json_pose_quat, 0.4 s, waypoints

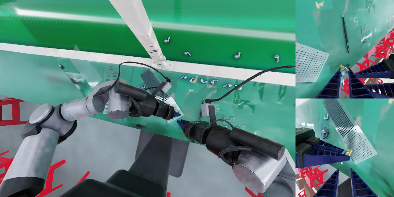R 257 -102 117, 10 69 -72, 9 -72 -68, 23. L 282 -84 99, -7 -71 -70, -9 -70 71, 16. Camera 365 -74 686, -8 23 -97, 21 -95 -24
{"right": {"position": [0.257, -0.102, 0.117], "rotation": [0.371, -0.926, -0.026, -0.062], "gripper": 0.023}, "left": {"position": [0.282, -0.084, 0.099], "rotation": [0.386, 0.921, -0.056, -0.014], "gripper": 0.016}}

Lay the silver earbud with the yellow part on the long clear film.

{"right": {"position": [0.279, -0.155, 0.088], "rotation": [0.172, -0.981, -0.027, -0.088], "gripper": 0.024}, "left": {"position": [0.300, 0.062, 0.080], "rotation": [0.382, 0.923, 0.039, -0.004], "gripper": 0.000}}
